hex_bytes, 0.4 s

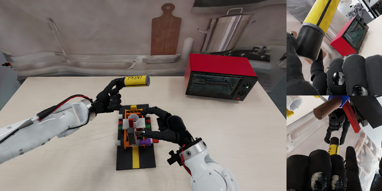R -4 419 267, -100 -8 0, 0 4 -100, 49, tips -21 -122 197, -12 -191 195, -4 -127 90, 6 -125 86, 10 -127 69. L -92 406 444, 62 -69 38, 52 72 45, 34, tips -29 135 191, -24 176 184, -11 134 94, -1 132 79, 10 126 67. Camera 699, -1 73 68, 100 2 0

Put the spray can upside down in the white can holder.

7A06947818A072D7B569180080080080080080080080080080080080080080080087E84E8E98F0789752FFF800800800800800800800800800800800800800800800
